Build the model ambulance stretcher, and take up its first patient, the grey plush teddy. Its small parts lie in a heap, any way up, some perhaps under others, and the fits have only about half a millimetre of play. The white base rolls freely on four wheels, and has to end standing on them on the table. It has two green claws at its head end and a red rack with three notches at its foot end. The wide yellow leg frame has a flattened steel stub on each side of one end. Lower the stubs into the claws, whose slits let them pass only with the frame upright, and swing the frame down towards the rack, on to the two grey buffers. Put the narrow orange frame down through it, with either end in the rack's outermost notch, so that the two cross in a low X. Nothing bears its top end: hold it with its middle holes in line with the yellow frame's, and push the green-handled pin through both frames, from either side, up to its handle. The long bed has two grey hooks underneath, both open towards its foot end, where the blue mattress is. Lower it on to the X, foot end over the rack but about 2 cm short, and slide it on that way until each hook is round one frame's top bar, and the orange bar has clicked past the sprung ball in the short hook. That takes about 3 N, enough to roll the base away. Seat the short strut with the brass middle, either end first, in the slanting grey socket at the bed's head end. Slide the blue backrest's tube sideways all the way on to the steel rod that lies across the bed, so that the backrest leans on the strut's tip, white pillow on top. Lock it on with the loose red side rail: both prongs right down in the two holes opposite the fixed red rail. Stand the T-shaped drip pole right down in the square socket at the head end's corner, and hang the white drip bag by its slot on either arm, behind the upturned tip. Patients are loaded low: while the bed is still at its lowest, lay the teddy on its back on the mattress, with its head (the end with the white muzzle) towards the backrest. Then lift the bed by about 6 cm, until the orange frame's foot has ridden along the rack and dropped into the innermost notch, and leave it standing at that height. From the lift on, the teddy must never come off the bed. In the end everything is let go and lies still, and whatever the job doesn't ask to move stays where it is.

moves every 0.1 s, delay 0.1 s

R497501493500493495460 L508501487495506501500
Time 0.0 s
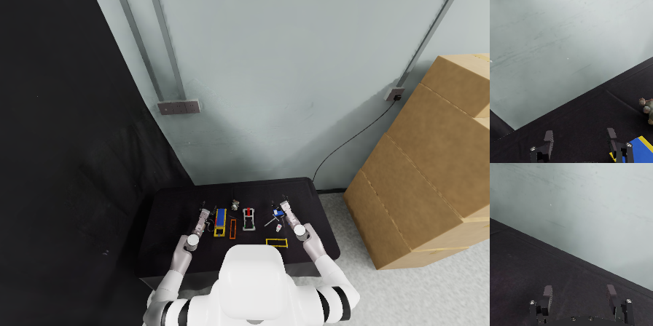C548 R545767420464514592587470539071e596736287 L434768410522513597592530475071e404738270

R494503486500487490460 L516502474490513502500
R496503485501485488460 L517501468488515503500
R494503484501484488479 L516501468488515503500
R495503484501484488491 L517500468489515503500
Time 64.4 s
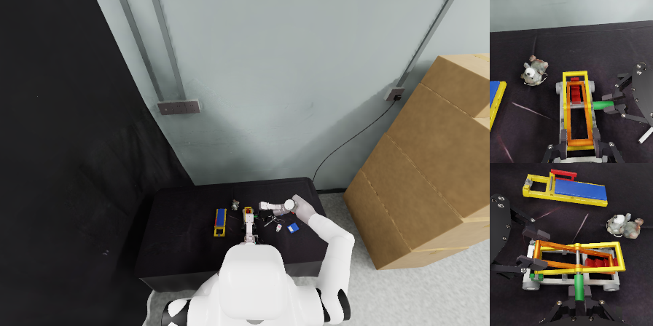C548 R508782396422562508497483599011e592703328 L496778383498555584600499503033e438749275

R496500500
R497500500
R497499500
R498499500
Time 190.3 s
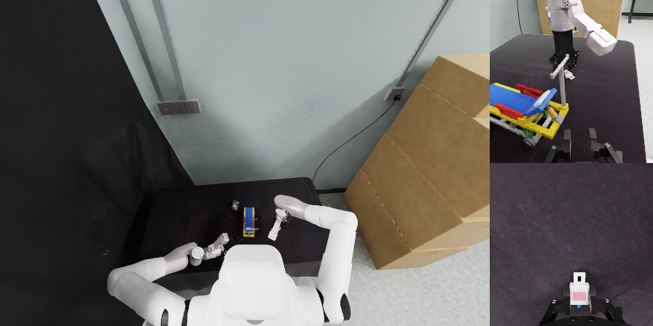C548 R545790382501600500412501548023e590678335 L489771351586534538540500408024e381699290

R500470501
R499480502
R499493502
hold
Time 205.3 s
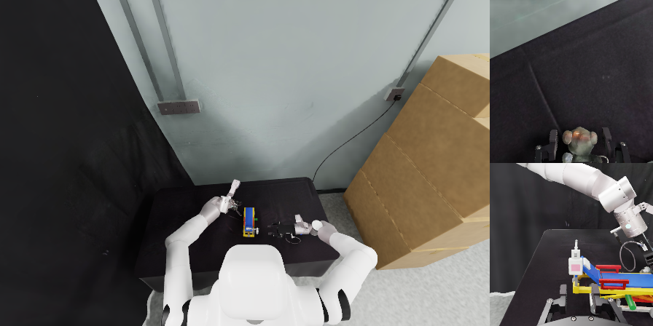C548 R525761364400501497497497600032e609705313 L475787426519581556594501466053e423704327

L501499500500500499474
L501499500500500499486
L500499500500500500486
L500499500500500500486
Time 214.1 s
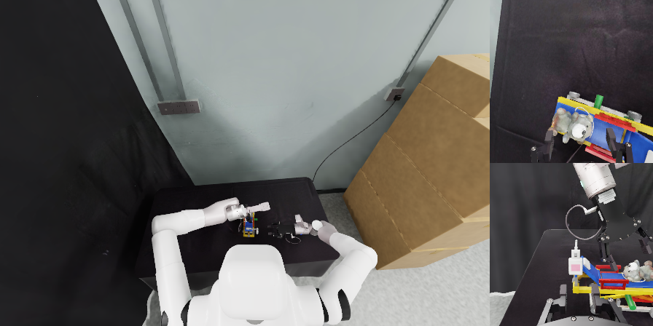C548 R525761364400501497497497600032e609705313 L498763391526587542520538410069e417672329

L497500499501517508500
L498500498500517508500
L498500499500517508500
L498500499501517508500e508490501
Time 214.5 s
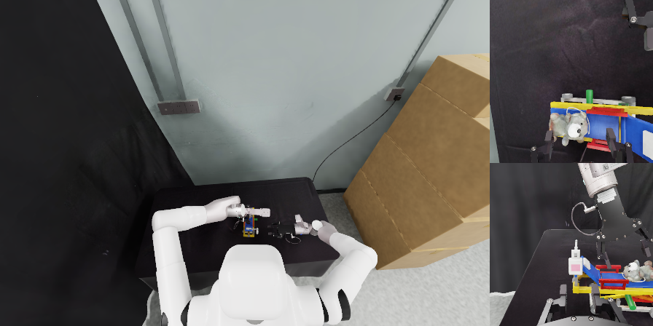C548 R525761364400501497497497600032e609705313 L498764389527590536492539408069e421665330

L498501499501517508500e508493501
L499502497500517508500
L499501498500517508500
L499501499500517508500
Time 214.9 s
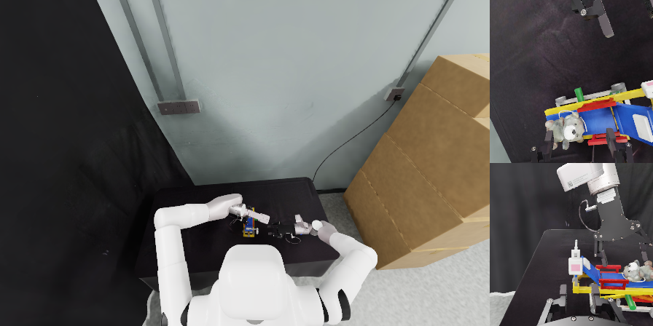C548 R525761364400501497497497600032e609705313 L497764388525592529464537414069e425661330

L498501499500517508500
L499501498501517508500e504502502
L499502498501517508500e502506502
L502503496499516506500
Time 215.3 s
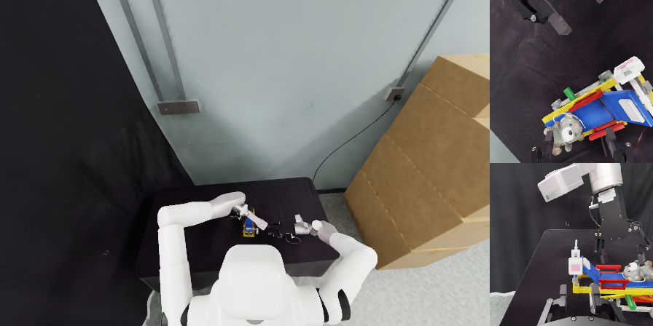C548 R525761364400501497497497600032e609705313 L497765387521595525442532426069e428659331

L501503497499517507500
L499503498500517508500
L499503498501517508500e503508503
L499503498500517507500e501511503
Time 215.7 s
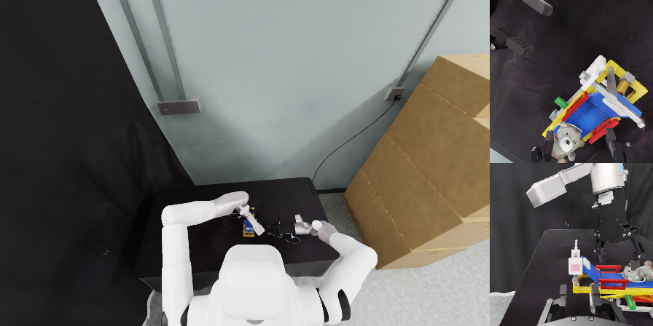C548 R525761364400501497497497600032e609705313 L496766385514597520419523446069e432660332

L502504496499517506500
L501504497500517507500
L500505496500517508500e506508503
L499504498500517508500e504511503
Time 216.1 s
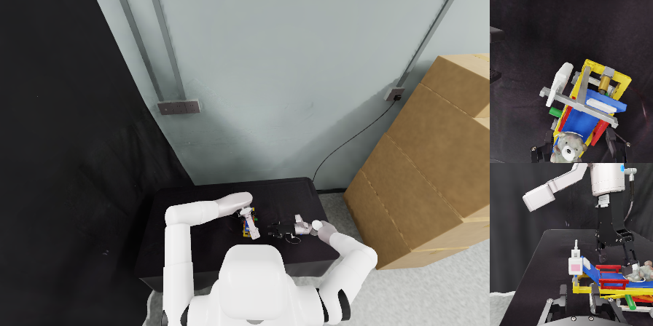C548 R525761364400501497497497600032e609705313 L496768384509598517406513469069e434662333

L503505496499517506500
L502504496500517507500
L500505496500517508500
L500504498500517508500e505511503
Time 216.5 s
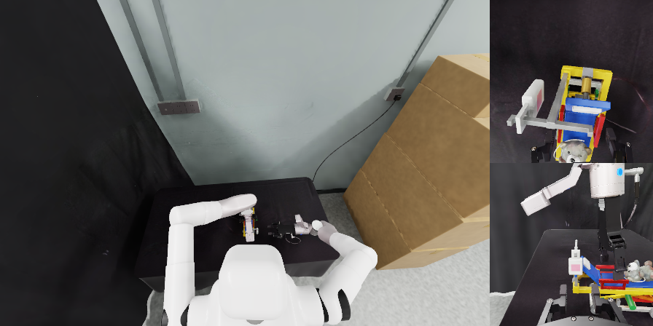C548 R525761364400501497497497600032e609705313 L496770381502599514400503494069e437664333

L500502500500509504500e499512502
L504502498
hold
hold
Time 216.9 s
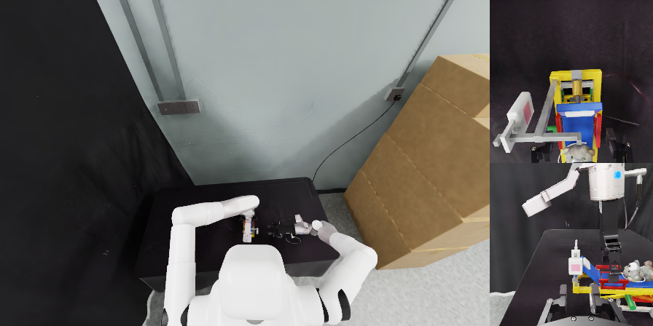C548 R525761364400501497497497600032e609705313 L496770382500599514400500502069e438667334

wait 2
L500508499
L500515499
L499517499
L499514499e497517501
L499510500e495517501
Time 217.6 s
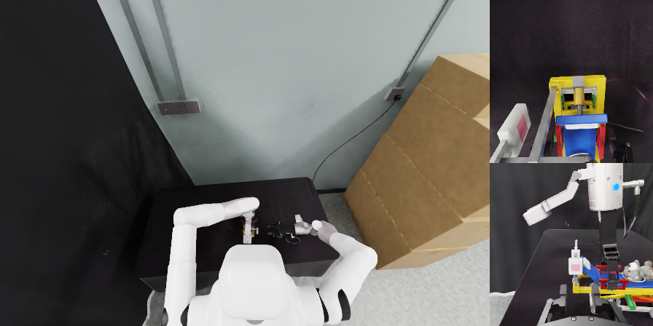C548 R525761364400501497497497600032e609705313 L496775381500599514400499503069e438670334

L501509499
L500508500
L500506500
L500506500
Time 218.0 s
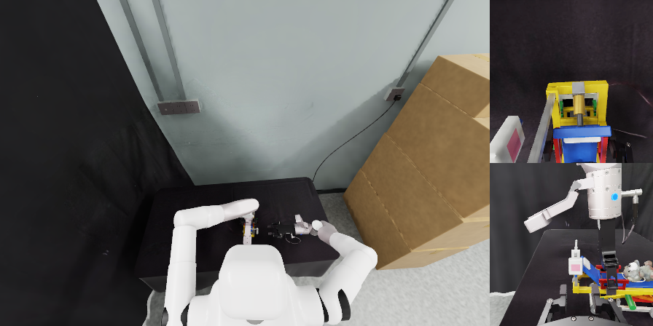C548 R525761364400501497497497600032e609705313 L496778381500599514400500502069e437675335

L500507500e497513500
L500506500e496514500
L501503499
hold
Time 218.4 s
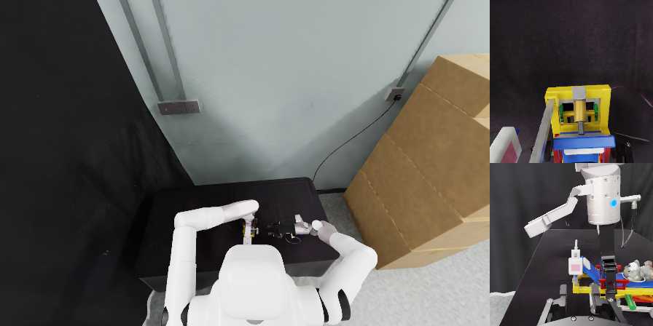C548 R525761364400501497497497600032e609705313 L496780381500599514400500502069e436678335

hold
hold
hold
L500500500500500500481
L500500500500500500481
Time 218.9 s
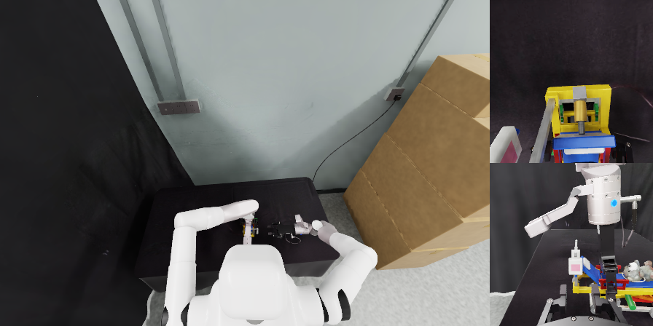C548 R525761364400501497497497600032e609705313 L496780381500599514400500502064e436678335

L500500500500500500487
L500500500500500500487
L500500500500500500487
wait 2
L500496500502501500490
L500493500503501500490
L500488500
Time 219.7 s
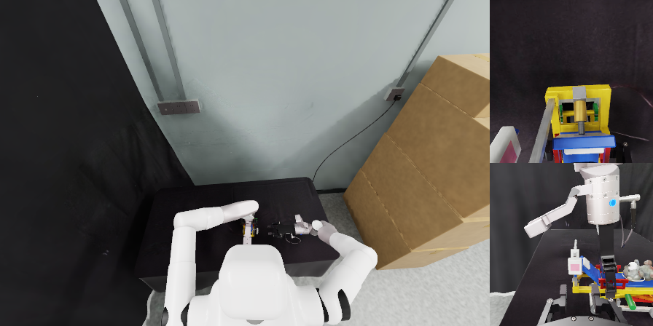C548 R525761364400501497497497600032e609705313 L496779381500599516400500503064e435677335

L500486500502501499490
L501484500e491496498
L501484500e493497499
L502484500
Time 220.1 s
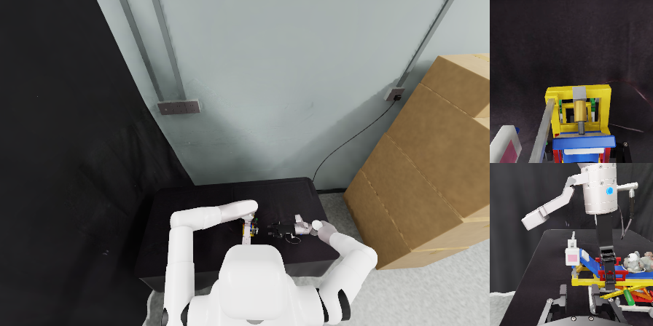C548 R525761364400501497497497600032e609705313 L496774381501598517400500503064e433675334

L501484499
L501483500
L501483500
L502485501499500500490
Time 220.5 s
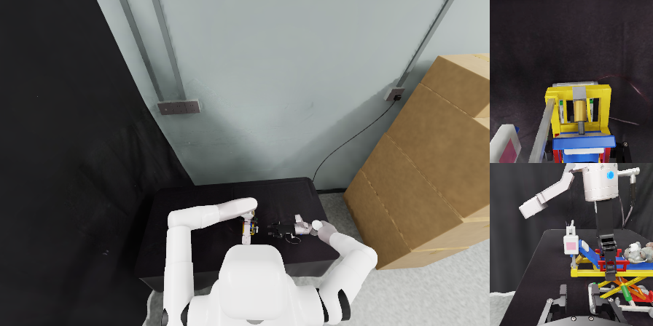C548 R525761364400501497497497600032e609705313 L496769380501599517400500503064e431673334

L502487502
L501491504499500500490
L501493504498500500490
L501495504498500500490
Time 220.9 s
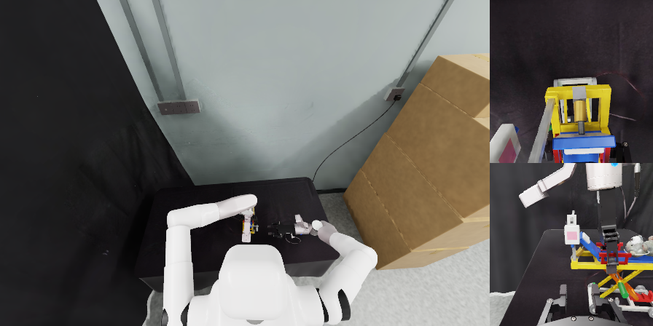C548 R525761364400501497497497600032e609705313 L496765381500599514400500503064e432671334

L501497504e507494501
L501499502499500500490e506494500
L500500503
L501502503
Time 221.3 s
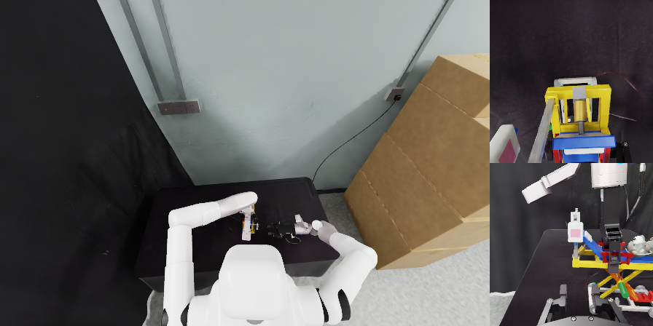C548 R525761364400501497497497600032e609705313 L496765381500599512400500504064e433670334

L501503501
L501502500
hold
hold
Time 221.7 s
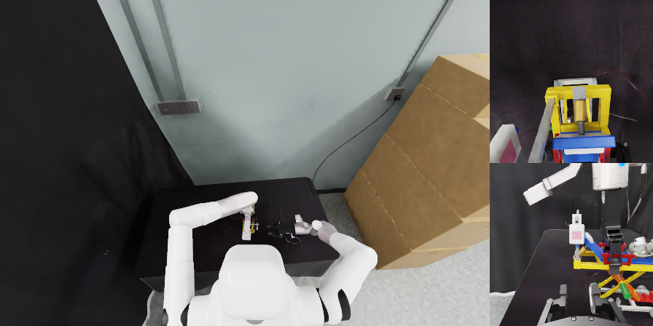C548 R525761364400501497497497600032e609705313 L496766382500599512400500504064e434670334

hold
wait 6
L500500500499500500514
L500500500499500500507
L499500500500499500506
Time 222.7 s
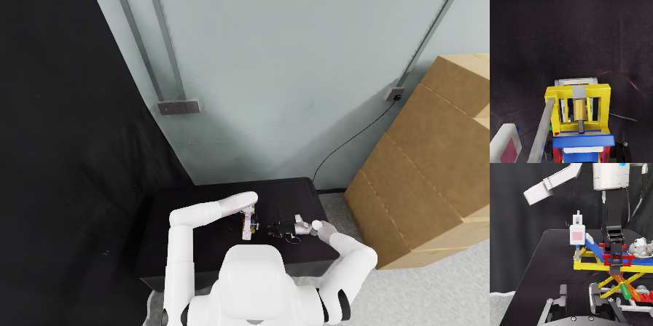C548 R525761364400501497497497600032e609705313 L496766382500599512400500504066e434670334

hold
hold
hold
hold
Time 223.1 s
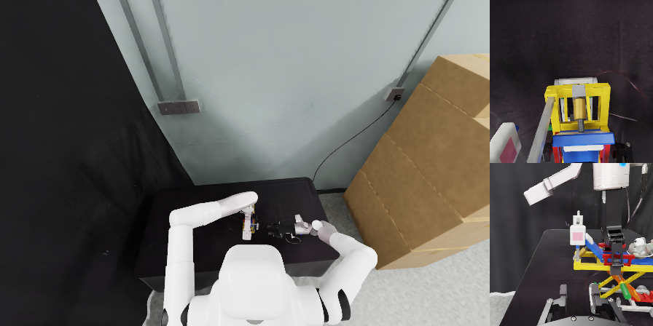C548 R525761364400501497497497600032e609705313 L496766382500599512400500503070e434670334

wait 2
L500496500
L500492500
L501483500
L501477500
L490473503
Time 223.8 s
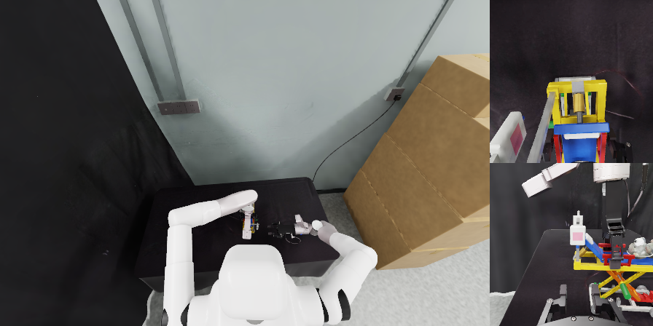C548 R525761364400501497497497600032e609705313 L496760381500599511400500503070e432667333

L480472505
L477479507e487479492
L483488505e493482494
L485493503
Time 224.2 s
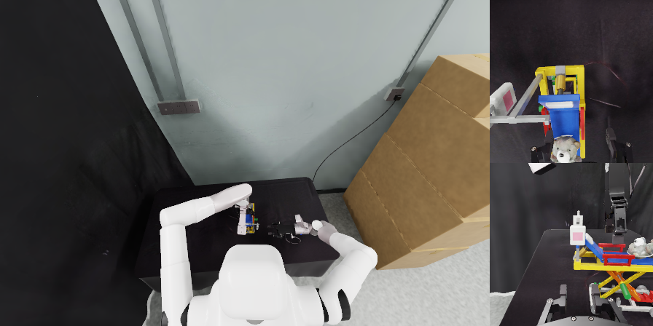C548 R525761364400501497497497600032e609705313 L489752383501599511400500503070e428661331

L488495502
L491496502
L492497502
L493498501e500490497
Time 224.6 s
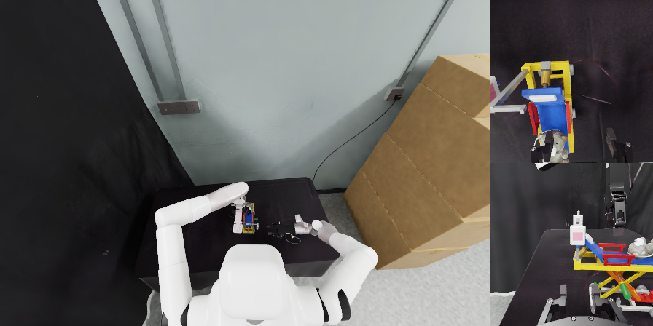C548 R525761364400501497497497600032e609705313 L485750384500599511400500503070e426658330

L493498501e501489497
L492497502
L495498501
L497499500
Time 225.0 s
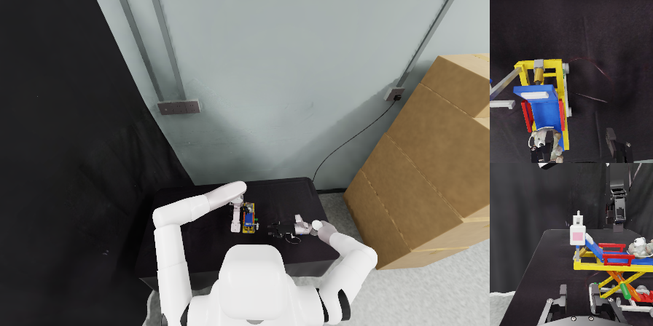C548 R525761364400501497497497600032e609705313 L483749384500599512400500503070e426656329

hold
hold
hold
hold
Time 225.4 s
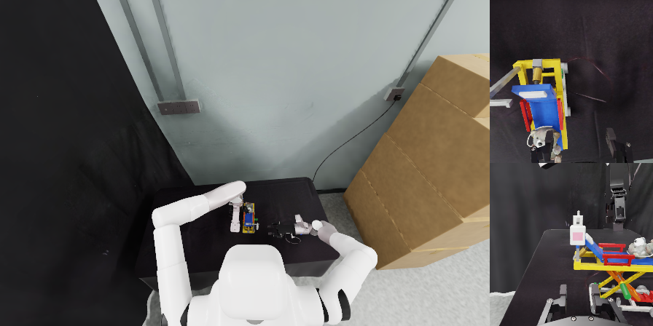C548 R525761364400501497497497600032e609705313 L483749384500599512400500503070e425656329

hold
hold
hold
hold
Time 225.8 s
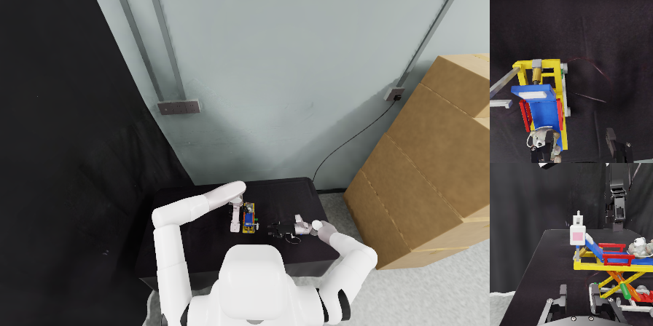C548 R525761364400501497497497600032e609705313 L483749384500599512400500503070e425656329

hold
hold
hold
hold
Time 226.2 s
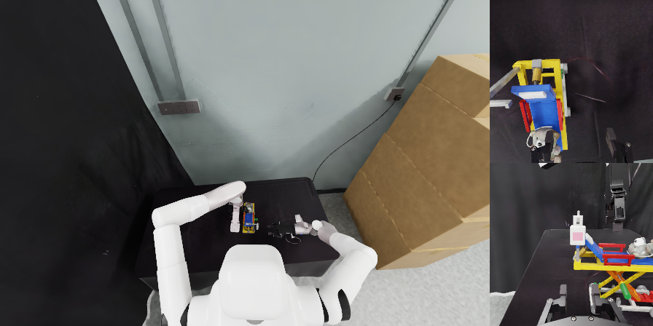C548 R525761364400501497497497600032e609705313 L483749384500599512400500503070e425656329

done
